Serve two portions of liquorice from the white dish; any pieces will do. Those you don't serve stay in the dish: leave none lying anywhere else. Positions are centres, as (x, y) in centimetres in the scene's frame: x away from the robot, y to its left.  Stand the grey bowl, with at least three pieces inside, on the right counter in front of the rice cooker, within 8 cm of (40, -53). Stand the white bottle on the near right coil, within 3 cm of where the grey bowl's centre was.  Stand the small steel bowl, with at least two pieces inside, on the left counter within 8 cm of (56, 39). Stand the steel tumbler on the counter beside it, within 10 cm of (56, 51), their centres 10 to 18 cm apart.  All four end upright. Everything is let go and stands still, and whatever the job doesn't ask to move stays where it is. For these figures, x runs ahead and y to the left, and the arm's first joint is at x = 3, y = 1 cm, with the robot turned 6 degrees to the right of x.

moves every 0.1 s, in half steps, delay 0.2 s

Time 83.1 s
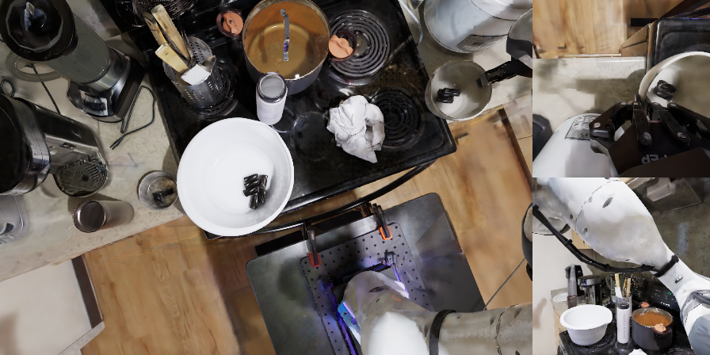C587 R646702326489599499405489471007e598579236

R588596561493520502494
R557594547494516500494
R528576532494510500494
R511556524496506501494
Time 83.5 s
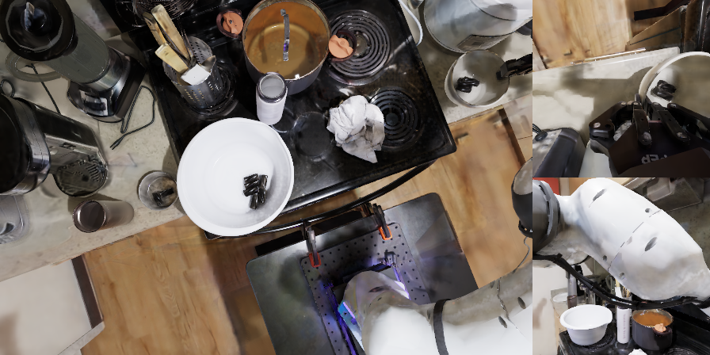C587 R662715333488599500402488482007e607594245

R505536516
R505522512
R505510510
R506504508
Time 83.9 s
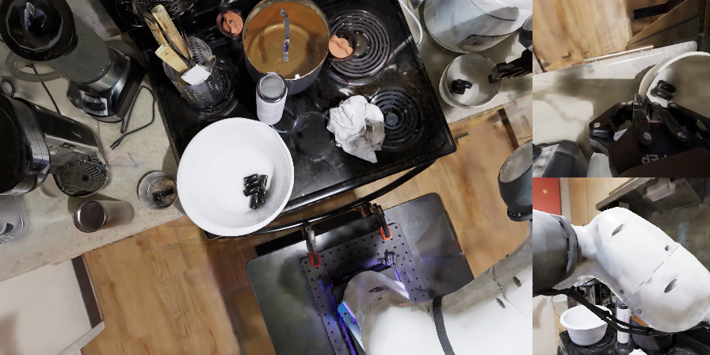C587 R663723334487599499402487484007e609601248

R506504508
R506504508
R506504508
R506504508
R506504508
R505504506
R503504503
